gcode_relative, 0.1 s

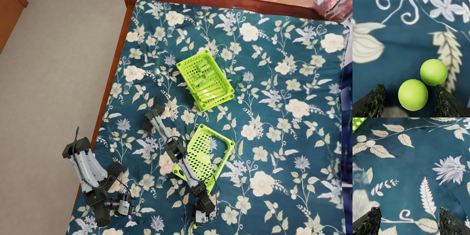R 229 -244 153, 70 32 -64, 42 -91 1, 55. L 587 -140 14, 40 -76 -51, -88 -47 1, 49. Camera 334 4 1265, -16 24 -96, 84 55 0

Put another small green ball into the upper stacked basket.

T1 G91 G1 X0.0 Y0.0 Z0.0 A0.0 B0.0 C0.0 S55.4
T2 G91 G1 X0.0 Y0.0 Z0.0 A0.0 B0.0 C0.0 S41.4
